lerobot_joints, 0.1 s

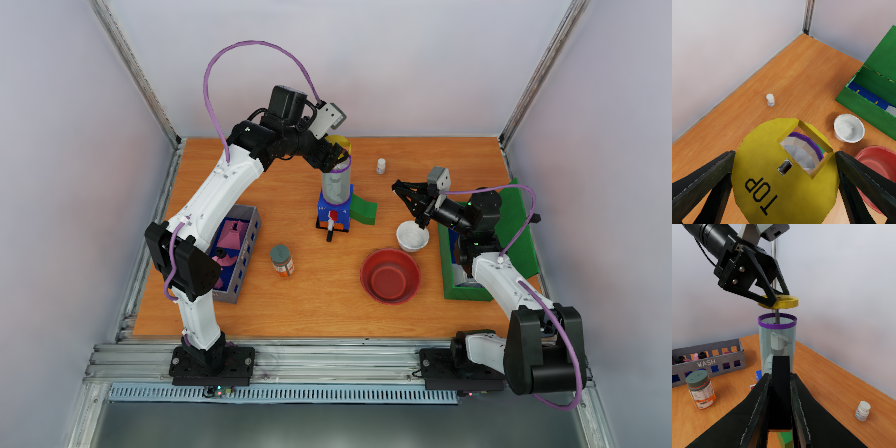R joints 4 70 34 35 -51 -1, 332 -149 286, 56 83 0, 83 -56 1, 12. L joints -30 108 117 -49 17 14, 426 8 327, 48 -61 -63, -78 -62 0, 76. Camera -160 -12 966, 51 2 -86, 1 -100 -1
{"right_j1.pos": 4.4, "right_j2.pos": 69.6, "right_j3.pos": 34.2, "right_j4.pos": 35.5, "right_j5.pos": -51.4, "right_j6.pos": -0.8, "right_grip.pos": 13, "left_j1.pos": -29.8, "left_j2.pos": 108.3, "left_j3.pos": 117.4, "left_j4.pos": -49.4, "left_j5.pos": 16.8, "left_j6.pos": 14.1, "left_grip.pos": 82}

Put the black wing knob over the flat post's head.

{"right_j1.pos": 4.4, "right_j2.pos": 69.6, "right_j3.pos": 34.2, "right_j4.pos": 35.5, "right_j5.pos": -51.4, "right_j6.pos": -0.8, "right_grip.pos": 5, "left_j1.pos": -29.8, "left_j2.pos": 108.2, "left_j3.pos": 117.1, "left_j4.pos": -48.8, "left_j5.pos": 17.1, "left_j6.pos": 14.1, "left_grip.pos": 75}
